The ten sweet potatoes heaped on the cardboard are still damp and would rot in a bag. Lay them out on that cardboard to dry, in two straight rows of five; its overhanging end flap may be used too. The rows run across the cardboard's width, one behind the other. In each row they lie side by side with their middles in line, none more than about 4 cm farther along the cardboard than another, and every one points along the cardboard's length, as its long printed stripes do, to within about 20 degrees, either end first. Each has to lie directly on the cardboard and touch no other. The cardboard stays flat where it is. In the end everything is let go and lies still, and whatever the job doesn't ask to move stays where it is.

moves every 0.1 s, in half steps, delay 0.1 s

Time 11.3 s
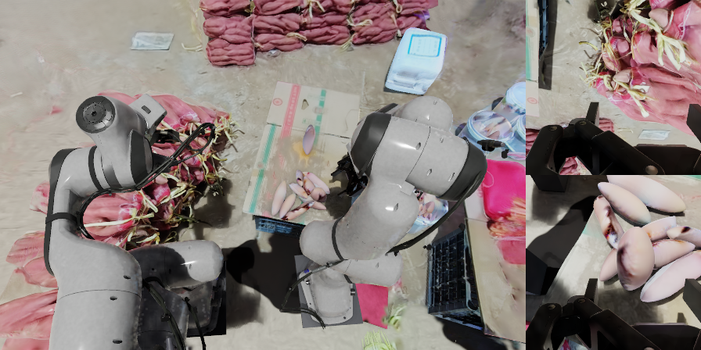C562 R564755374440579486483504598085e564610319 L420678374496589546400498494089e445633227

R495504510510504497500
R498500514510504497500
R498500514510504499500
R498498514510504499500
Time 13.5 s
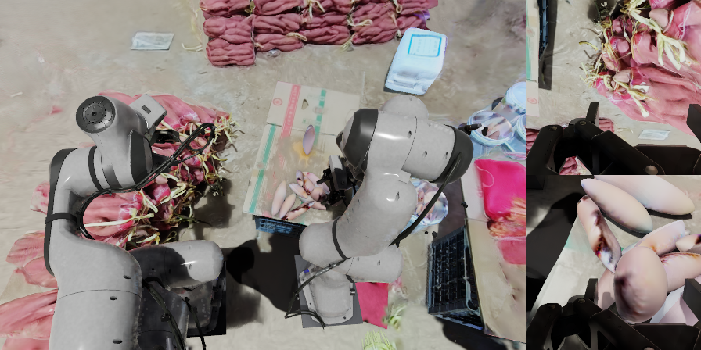C562 R551769373441581495490499600085e562612326 L420678374496589546400498494089e445633227

R493520507
R497512510
R497510510
R497510510500500500460
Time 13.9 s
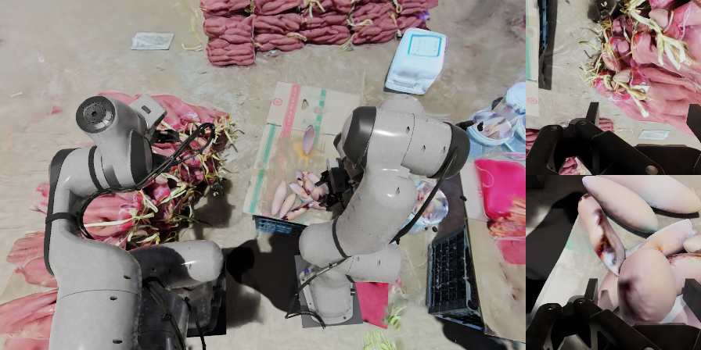C562 R550771372441581494490500600085e562614329 L420678374496589546400498494089e445633227

R497510510500500500460
R497510510500498500460
R497508508500498500460
R500506504500500500460
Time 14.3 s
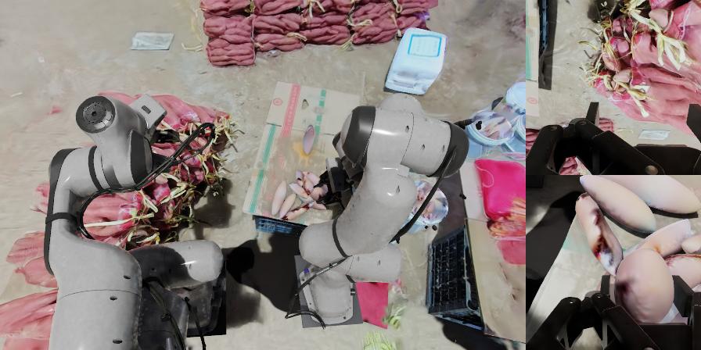C562 R550772373442581494490500599058e562614330 L420678374496589546400498494089e445633227

R502504502500500500460
R502502502500500500460
R502502502500500500460
R508470503500500500460
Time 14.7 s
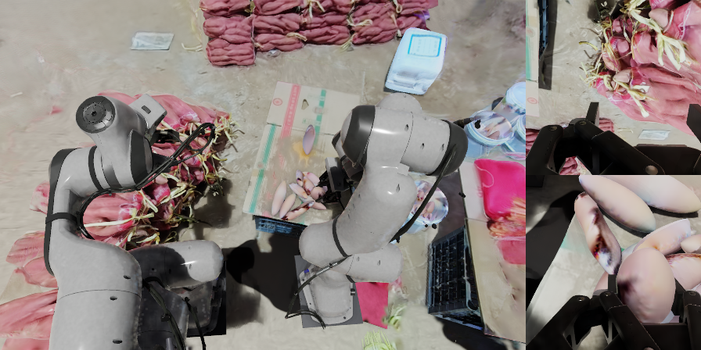C562 R550772373442581494490500599051e562614330 L420678374496589546400498494089e445633227

R514440503
R529396529511486489490
R541354553520470478490
R544356595532452465490
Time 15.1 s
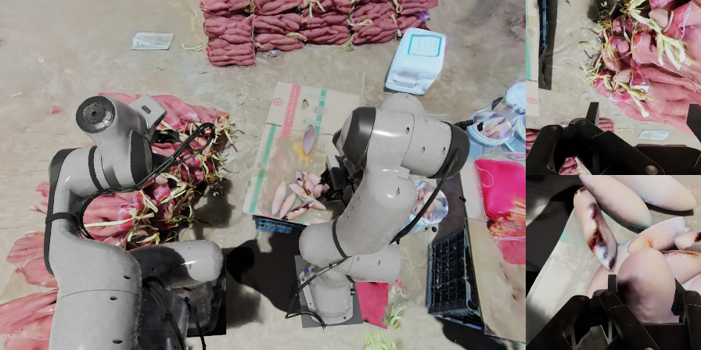C562 R553769376445583494484497599051e561613327 L420678374496589546400498494089e445633227

R541374625541440456490
R531420640546432449490
R528464646546426443490
R528496646549422441490
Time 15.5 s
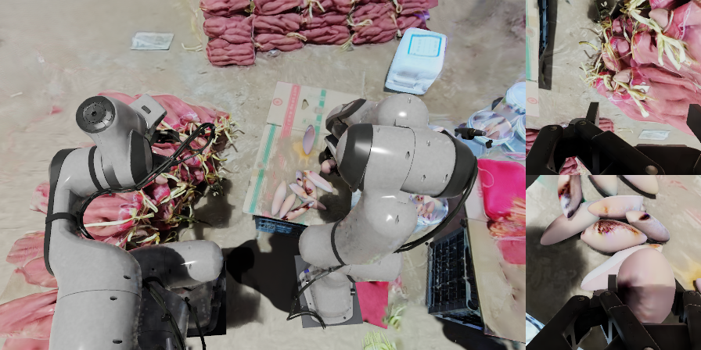C562 R560753394463593499458484589051e557609316 L420678374496589546400498494089e445633227

R532512646549420441490
R538530655549418441490
R541538663547418441490
R538562655542426446490
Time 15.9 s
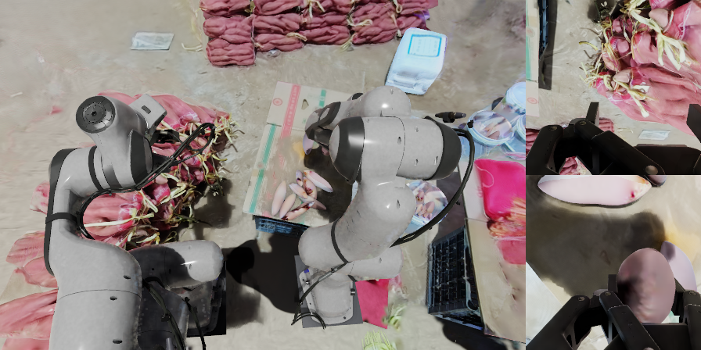C562 R564754419494598519419484556051e556612326 L420678374496589546400498494089e445633227

R535580645537434452490
R529596606526452465490
R522604575517468476490
R515588546510480485490
